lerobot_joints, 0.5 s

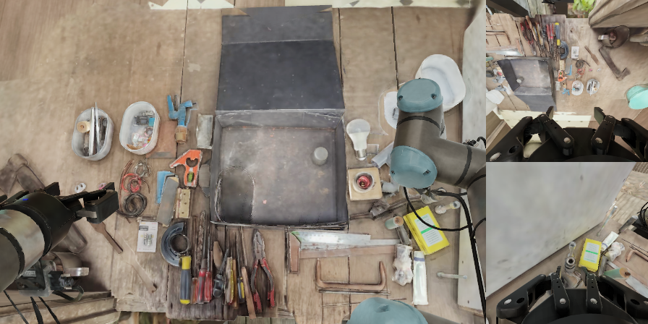R joints 73 -71 108 -111 -117 -58, 464 -371 88, -37 -37 -85, -71 70 0, 47. L joints 73 -126 111 -104 -81 -15, 380 307 438, 50 1 -86, -1 100 0, 87. Camera 276 -3 1029, 24 9 -97, 3 -100 -9
{"right_j1.pos": 72.7, "right_j2.pos": -71.3, "right_j3.pos": 108.2, "right_j4.pos": -111.3, "right_j5.pos": -117.3, "right_j6.pos": -58.2, "right_grip.pos": 54, "left_j1.pos": 73.0, "left_j2.pos": -126.0, "left_j3.pos": 111.0, "left_j4.pos": -104.0, "left_j5.pos": -81.1, "left_j6.pos": -14.9, "left_grip.pos": 100}

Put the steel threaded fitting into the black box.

{"right_j1.pos": 70.7, "right_j2.pos": -69.3, "right_j3.pos": 112.4, "right_j4.pos": -118.5, "right_j5.pos": -117.9, "right_j6.pos": -60.6, "right_grip.pos": 55, "left_j1.pos": 73.0, "left_j2.pos": -126.0, "left_j3.pos": 111.0, "left_j4.pos": -104.0, "left_j5.pos": -81.1, "left_j6.pos": -14.9, "left_grip.pos": 100}
